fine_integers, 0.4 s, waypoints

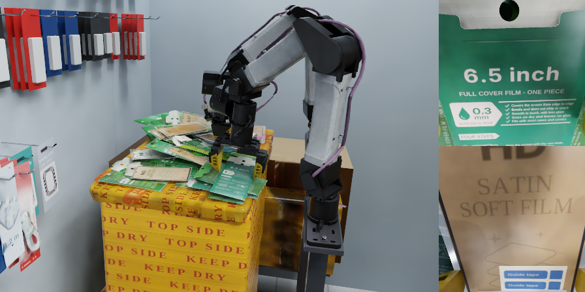R 284 -139 33, 6 17 -98, -41 -89 -18, 71. L 220 93 41, 9 0 -100, -99 7 -9, 93. Camera 76 1036 513, 18 -90 -39, -98 -20 0
28386,-13944,3293,-28908,6257,-255,7086,21970,9275,4059,-20980,22401,-967,9333

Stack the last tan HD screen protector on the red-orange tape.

25350,-12984,4794,-28843,6248,428,6652,22139,9088,5297,-20962,22232,-1631,9436
